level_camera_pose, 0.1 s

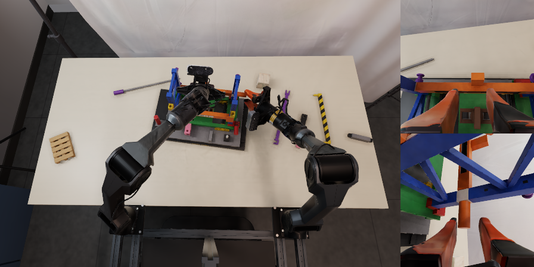R 156 823 430, -58 34 74, 7 -88 46, 29. L -14 784 451, 8 77 64, 99 1 -13, 30. Camera 980, -3 94 33, 100 3 0
R539706357442534574507412546029 L497696363508577564599501487030

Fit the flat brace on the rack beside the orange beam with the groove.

R544708357450540577510415552066 L496691350509580559598502482031
